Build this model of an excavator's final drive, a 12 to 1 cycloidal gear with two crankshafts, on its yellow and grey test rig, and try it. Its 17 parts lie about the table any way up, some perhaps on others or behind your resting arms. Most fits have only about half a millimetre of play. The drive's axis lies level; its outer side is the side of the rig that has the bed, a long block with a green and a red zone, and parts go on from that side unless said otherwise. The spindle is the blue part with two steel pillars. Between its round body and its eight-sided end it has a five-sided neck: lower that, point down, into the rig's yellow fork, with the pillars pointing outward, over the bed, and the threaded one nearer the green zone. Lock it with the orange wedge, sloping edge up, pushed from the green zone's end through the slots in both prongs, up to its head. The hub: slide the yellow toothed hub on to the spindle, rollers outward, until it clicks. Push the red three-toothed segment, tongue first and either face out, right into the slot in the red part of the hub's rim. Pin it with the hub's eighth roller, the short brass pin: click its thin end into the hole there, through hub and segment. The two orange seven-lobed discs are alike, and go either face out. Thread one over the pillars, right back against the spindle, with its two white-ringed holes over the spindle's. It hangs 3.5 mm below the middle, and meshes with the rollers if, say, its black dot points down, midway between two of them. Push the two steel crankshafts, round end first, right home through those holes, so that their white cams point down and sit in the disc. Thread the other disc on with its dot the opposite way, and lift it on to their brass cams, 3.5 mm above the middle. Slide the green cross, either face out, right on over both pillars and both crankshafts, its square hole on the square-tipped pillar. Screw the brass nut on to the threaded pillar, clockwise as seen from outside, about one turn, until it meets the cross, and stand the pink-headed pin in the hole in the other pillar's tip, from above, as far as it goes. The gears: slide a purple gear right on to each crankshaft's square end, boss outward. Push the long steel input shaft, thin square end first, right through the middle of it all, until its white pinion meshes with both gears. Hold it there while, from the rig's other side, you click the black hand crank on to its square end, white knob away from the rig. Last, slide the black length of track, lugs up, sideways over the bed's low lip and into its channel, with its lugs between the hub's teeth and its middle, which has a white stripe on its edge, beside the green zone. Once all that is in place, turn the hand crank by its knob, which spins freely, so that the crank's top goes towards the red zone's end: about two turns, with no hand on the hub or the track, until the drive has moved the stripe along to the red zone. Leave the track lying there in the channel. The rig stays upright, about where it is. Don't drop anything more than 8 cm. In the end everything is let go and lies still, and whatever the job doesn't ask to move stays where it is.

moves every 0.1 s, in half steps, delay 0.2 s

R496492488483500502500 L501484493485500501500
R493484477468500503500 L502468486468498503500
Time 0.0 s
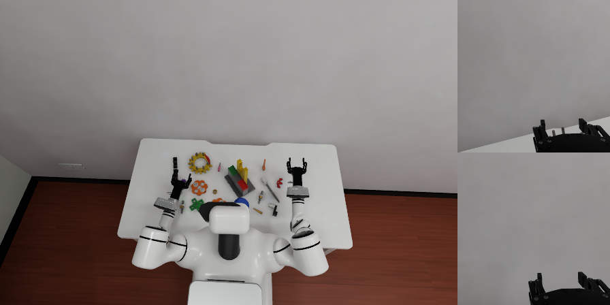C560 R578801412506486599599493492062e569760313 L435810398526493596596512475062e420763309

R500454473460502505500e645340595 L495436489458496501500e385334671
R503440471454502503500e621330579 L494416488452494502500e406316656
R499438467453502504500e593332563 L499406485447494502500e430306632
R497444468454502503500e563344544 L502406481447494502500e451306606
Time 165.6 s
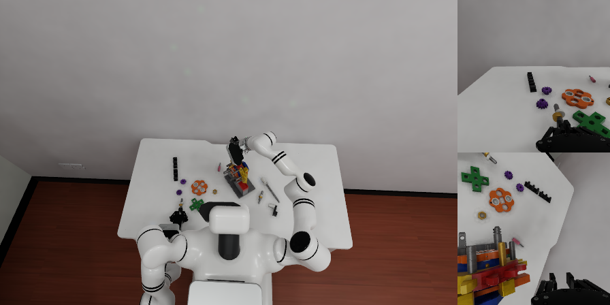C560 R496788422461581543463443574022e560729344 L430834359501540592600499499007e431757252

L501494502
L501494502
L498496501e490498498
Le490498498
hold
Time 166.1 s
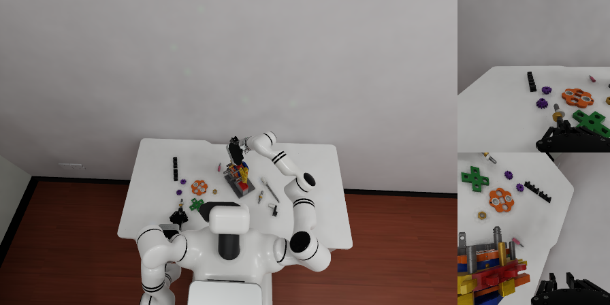C560 R496788422461581543463443574022e560729344 L430834358501540592600499499007e431757251

hold
hold
hold
hold
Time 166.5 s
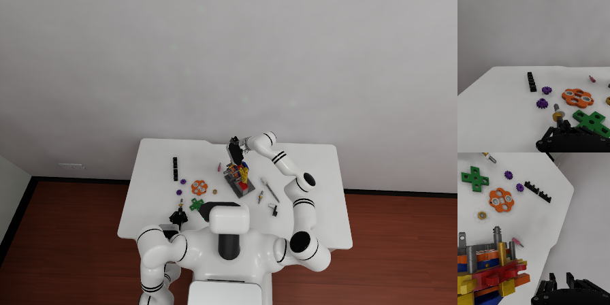C560 R496788422461581543463443574022e560729344 L430834359501540592600499499007e430757251

hold
hold
L517492507504510512494
L532484515510518524494
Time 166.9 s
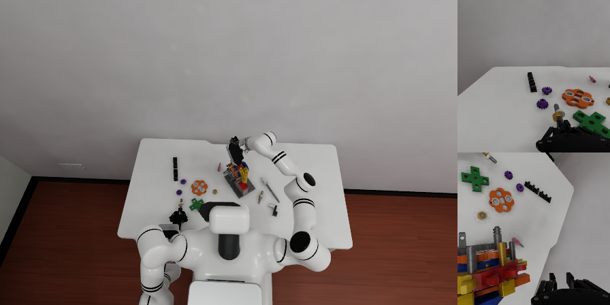C560 R496788422461581543463443574022e560729344 L430834359501540592600499499007e430757252

L541480519514522527494
L540482520513522525494
L535482520514520527494
L537480519514520527494
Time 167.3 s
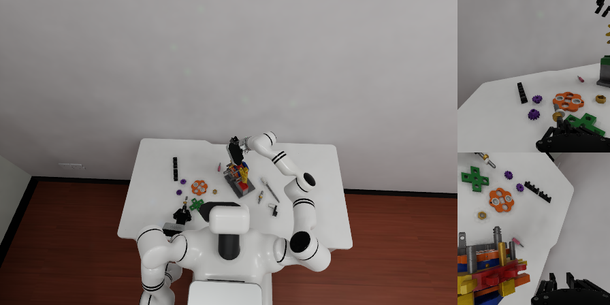C560 R496788422461581543463443574022e560729344 L438831362509534594597518485007e430758254

L539480518513522525494e485506514
L537480519514522527494e481506516
L536482518514520527494
L539482518514520527494
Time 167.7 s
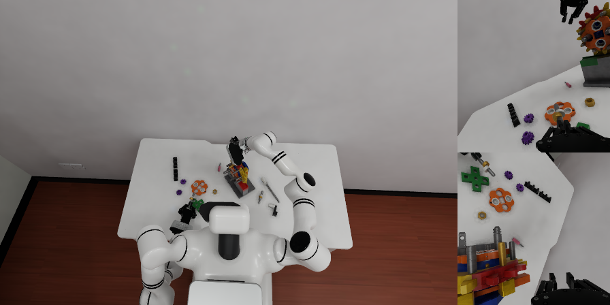C560 R496788422461581543463443574022e560729344 L445827366517527595588539473007e429760257

L540480520515520526494
L537480519515518526494
L537480519516518528494
L537480519518518527494e487508522
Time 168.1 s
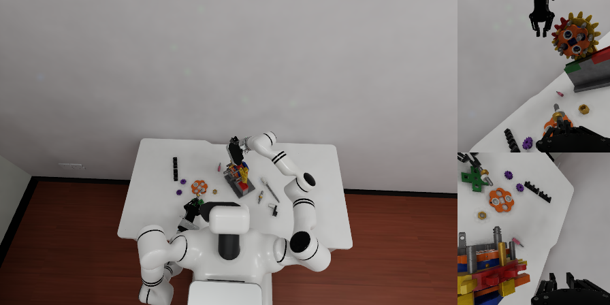C560 R496788422461581543463443574022e560729344 L454823369527521594573559466007e427762260

L537480519519516524494e484510526
L539480518517516525494
L539480518520516526494
L539480518520516526494
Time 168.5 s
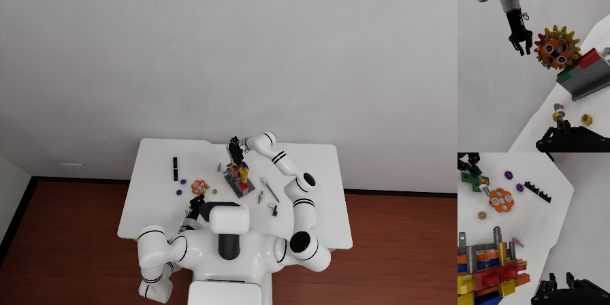C560 R496788422461581543463443574022e560729344 L461819372535515593555577467007e426764265

L539480518522516525494
L540480520522516525494
L540480520522514525494
L538478521523514524494e490508537
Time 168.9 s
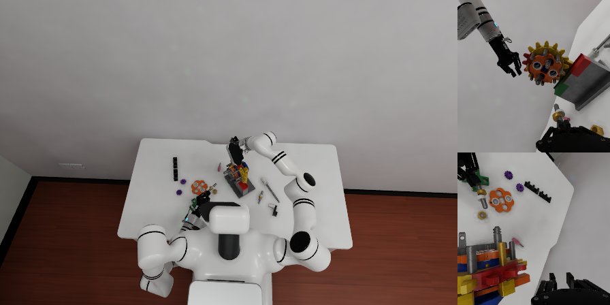C560 R496788422461581543463443574022e560729344 L469816376544509590534590474007e426766270

L539480518523514524494e486508539
L539480518521516523494
L523488511511510512494
L518492509511508512494
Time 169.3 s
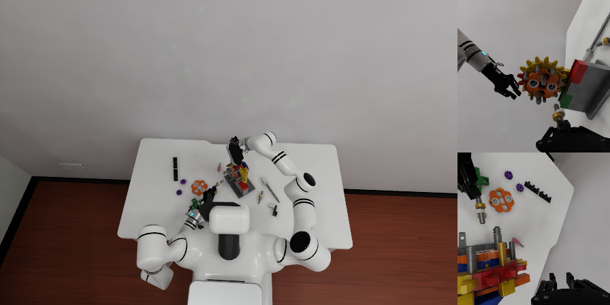C560 R496788422461581543463443574022e560729344 L477811380552503586515598488007e425767276

L519492511513508516494
L522488513514508513494
L513492509508504507494
L511496508
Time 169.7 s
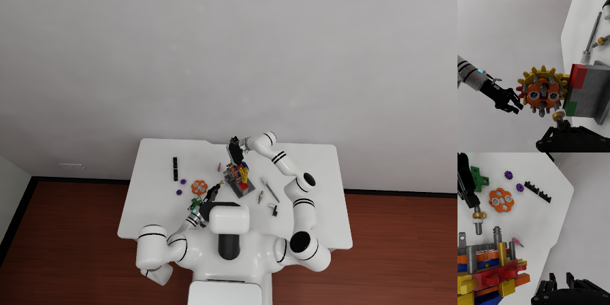C560 R496788422461581543463443574022e560729344 L482810381557501582504600495007e424767280

L512498510e491500513
L513498509501500502494e490500516
L511500508
L511498508501500502494
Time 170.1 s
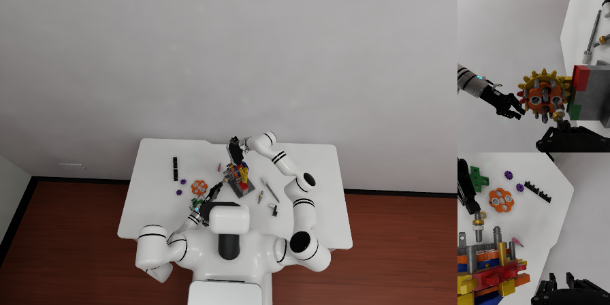C560 R496788422461581543463443574022e560729344 L484809383557501582503600497007e424768283

L513498507
L507498505
L502498504
hold
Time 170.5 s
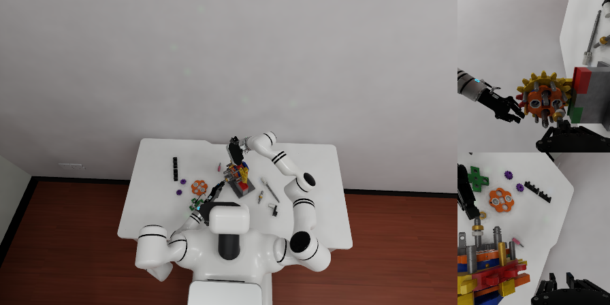C560 R496788422461581543463443574022e560729344 L486809384557501582502600497007e424768284

hold
hold
hold
L502500504
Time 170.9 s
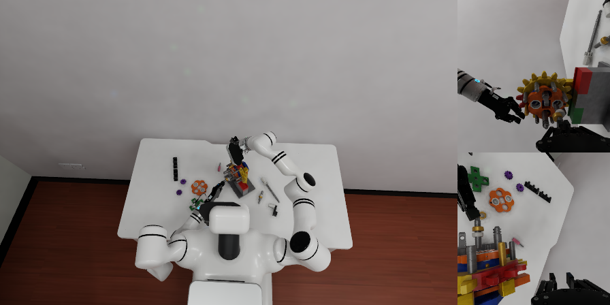C560 R496788422461581543463443574022e560729344 L486809384557501582502600497007e424768284

L505502506
L511502508500498500494
L514498511
L511498508
L507500505
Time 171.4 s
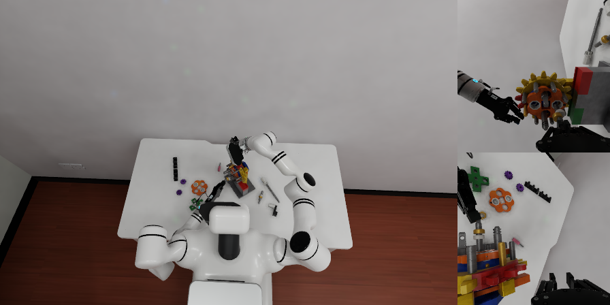C560 R496788422461581543463443574022e560729344 L487809385557501582502600497007e425768284

L508500507e494500514
L511498508e490500516
L509500504
L505500502
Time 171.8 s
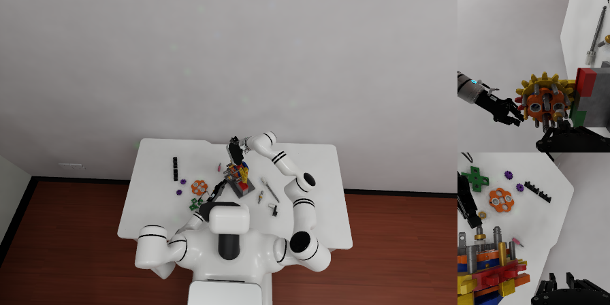C560 R496788422461581543463443574022e560729344 L489809387556501583502600497007e426768286

hold
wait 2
L506500504
L510500506
L510500506
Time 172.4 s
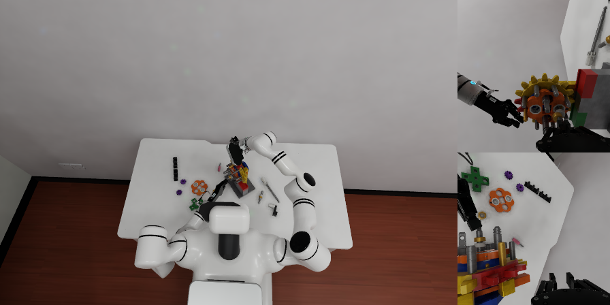C560 R496788422461581543463443574022e560729344 L490809387556501583502600497007e426769287

L507500505
L506500504
L506500504
L504500503e493498513
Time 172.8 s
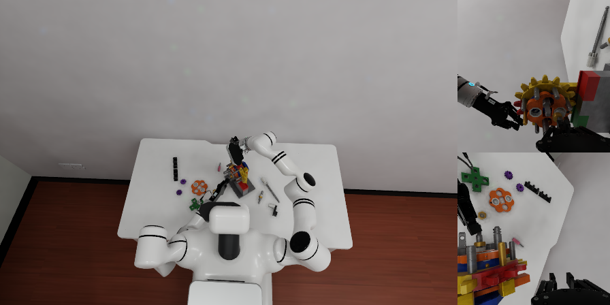C560 R496788422461581543463443574022e560729344 L492809388556501583502600497007e427769289

Le490498512
hold
hold
hold
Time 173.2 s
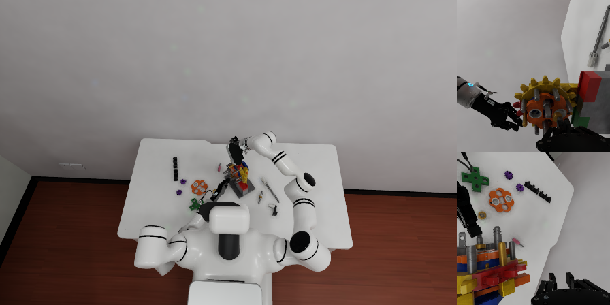C560 R496788422461581543463443574022e560729344 L493809388556501583503600497007e426769290

hold
hold
hold
hold
L504500503
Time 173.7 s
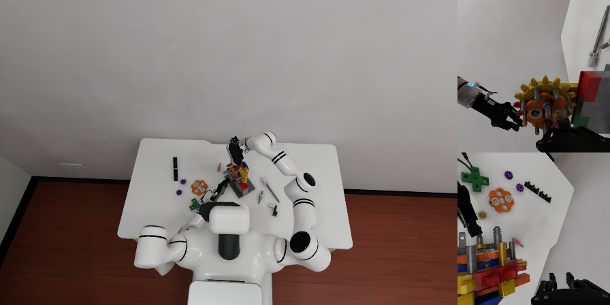C560 R496788422461581543463443574022e560729344 L493809388556501583502600497007e426769290

L506500504504500503494
L507500505
L507500505503500501494
L505500504
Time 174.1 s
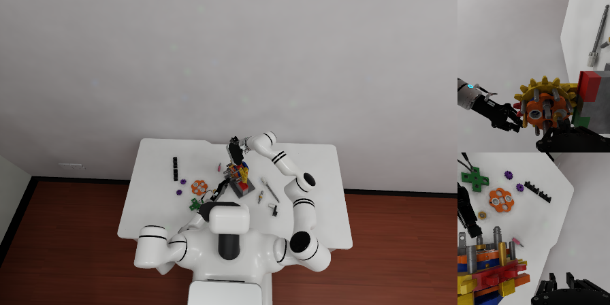C560 R496788422461581543463443574022e560729344 L493809389556500583501600499007e427769291

hold
hold
hold
L503500501500500500514
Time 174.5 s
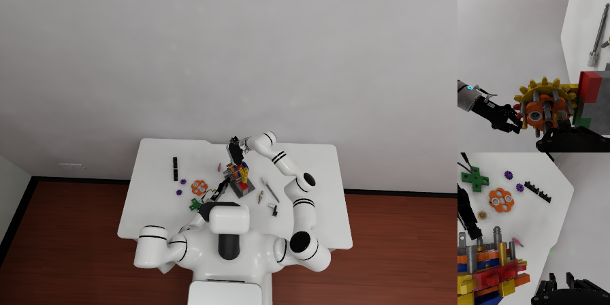C560 R496788422461581543463443574022e560729344 L494809389557500582501600500007e427769292

L503500501500500500514
L503500501500500500511
hold
hold
hold
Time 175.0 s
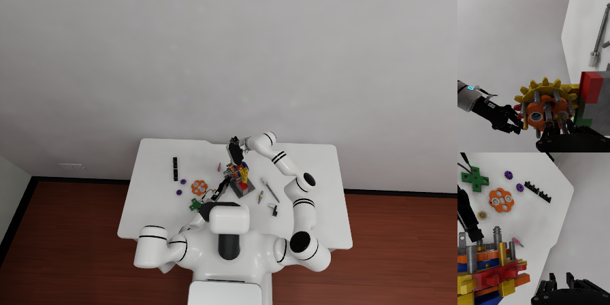C560 R496788422461581543463443574022e560729344 L494809389557499582501600500020e428769292

hold
L495500496
L494500492
L492502488
L494502488
L489500483
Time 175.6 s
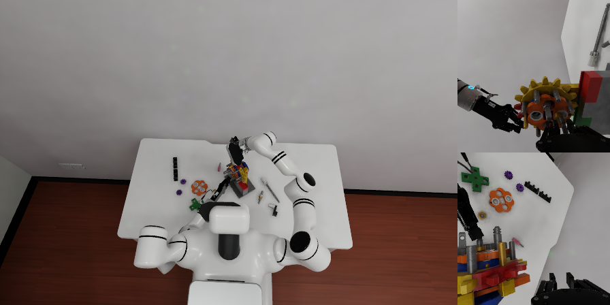C560 R496788422461581543463443574022e560729344 L493809388556500583501600500020e427769290

L485500479
L484502477e476496492
L485502479e475494495
L486500485
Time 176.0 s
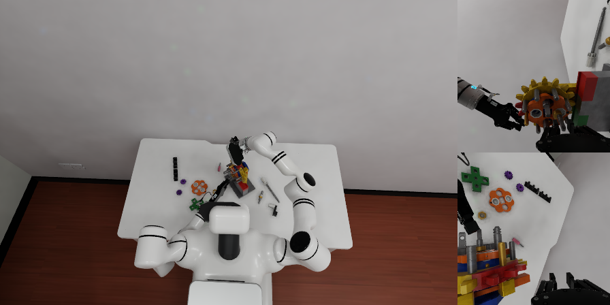C560 R496788422461581543463443574022e560729344 L491809385557500582501600500020e425768288

L488500486
L490502485
L490502485
L490500485
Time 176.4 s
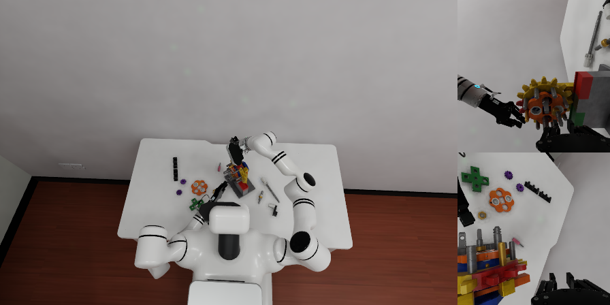C560 R496788422461581543463443574022e560729344 L489809382556500583501600500020e422768287

L494500488
L496500493
hold
hold
